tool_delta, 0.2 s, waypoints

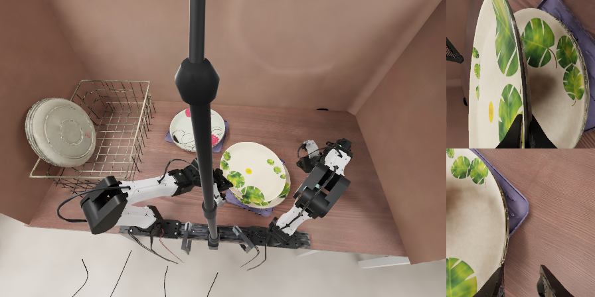R 378 844 470, -30 85 44, 91 12 40, 21. L 51 824 349, 83 55 9, -50 81 -29, 4. Camera 964, 2 84 54, 100 -2 0

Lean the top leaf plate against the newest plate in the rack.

R500500500500500500499 L491496479502495495496
